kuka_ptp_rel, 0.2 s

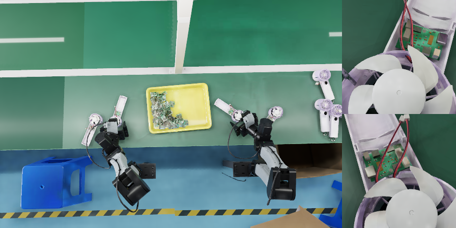R joints -4 71 11 14 -31 -25, 266 -242 26, 63 47 -62, 58 -82 -4, 91. L joints 40 69 10 12 28 24, 250 414 21, 77 3 -64, 6 -100 2, 91. Camera 99 128 1475, 14 -1 -99, -2 -100 0

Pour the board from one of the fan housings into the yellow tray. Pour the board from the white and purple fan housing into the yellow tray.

R: PTP_REL {A1 -0.07, A2 2.23, A3 -0.88, A4 3.33, A5 -0.08, A6 0.24}
R: GRIP(50.4)
L: PTP_REL {A1 -0.24, A2 2.34, A3 -0.44, A4 2.67, A5 -0.39, A6 -0.20}
L: GRIP(50.3)
